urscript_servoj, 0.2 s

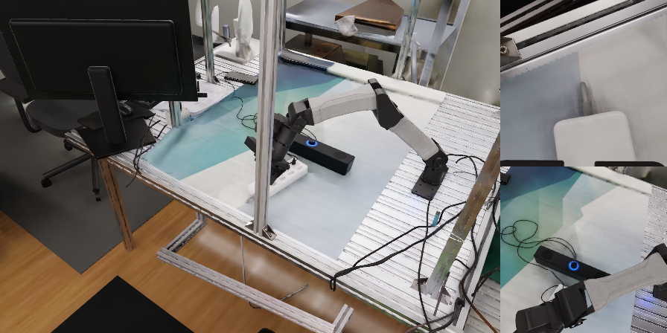R joints 39 139 125 -49 -14 -25, 407 363 48, 19 46 -87, 92 -38 -1, 0. Camera -107 1193 914, 45 -63 -64, -81 -58 0
servoj([0.6882, 2.4227, 2.1738, -0.8561, -0.2392, -0.4297])
rq_move(255)

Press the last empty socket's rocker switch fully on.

servoj([0.6686, 2.3000, 2.0794, -0.8217, -0.2501, -0.4297])
rq_move(117)
